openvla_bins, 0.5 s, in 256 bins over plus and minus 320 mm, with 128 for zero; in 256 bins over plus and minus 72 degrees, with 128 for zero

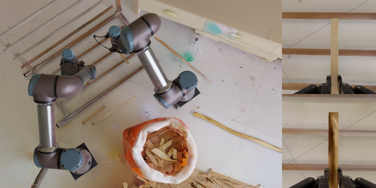R -452 -165 2174, 0 26 97, -80 58 -15, 19. L -166 -320 2214, 0 26 96, 80 -58 15, 15. Camera 2172, 0 -26 -97

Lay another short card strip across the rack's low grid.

128 134 150 128 128 128 0 128 134 150 128 128 128 0
